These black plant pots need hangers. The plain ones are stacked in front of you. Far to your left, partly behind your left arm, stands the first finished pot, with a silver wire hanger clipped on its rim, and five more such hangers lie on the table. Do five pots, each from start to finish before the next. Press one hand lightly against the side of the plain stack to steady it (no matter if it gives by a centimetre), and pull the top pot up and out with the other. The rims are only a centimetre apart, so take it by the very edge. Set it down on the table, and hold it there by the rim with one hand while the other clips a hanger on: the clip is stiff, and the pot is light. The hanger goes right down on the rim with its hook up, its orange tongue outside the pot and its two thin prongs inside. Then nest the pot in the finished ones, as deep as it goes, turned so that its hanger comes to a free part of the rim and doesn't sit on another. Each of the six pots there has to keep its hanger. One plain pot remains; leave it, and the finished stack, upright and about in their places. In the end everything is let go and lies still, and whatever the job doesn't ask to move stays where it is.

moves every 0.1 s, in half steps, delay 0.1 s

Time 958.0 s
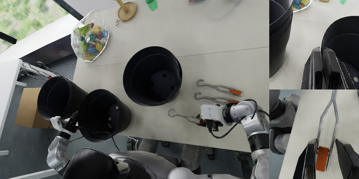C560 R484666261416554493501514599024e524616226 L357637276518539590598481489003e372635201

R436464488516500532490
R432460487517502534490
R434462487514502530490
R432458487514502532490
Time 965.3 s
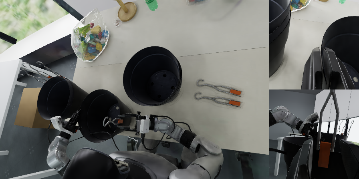C560 R414632261413452508517487598034e494654234 L358637276519539590597481488003e372635201

R506484499501500508500 L494502499
R524500499501502504500 L496502499
R542514498500500500500 L496502501
R560524496499500496500 L496502501
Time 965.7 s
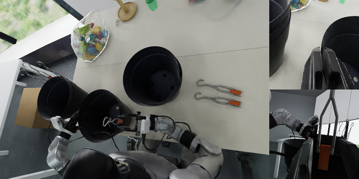C560 R416632261414450508517486598034e495654234 L358637276519539590597481488003e372635201

R564526496497500494500 L496502499
R566526497495502493500 L496482499
R566524497495502491500 L494462497
R559518500495502491500 L487434492504492497497
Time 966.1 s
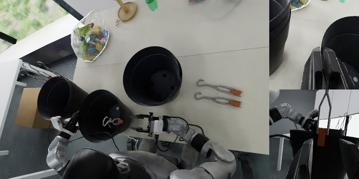C560 R427638261411456509516488598034e503651230 L358637275519542589597479489003e372634202

R551514501497502492500e531484474 L477410491512488498497
R545512502497502492500e525486476 L474398487516488498497
R533508502497502494500 L479420491514490498497
R533510504497502492500 L476420487518488498497
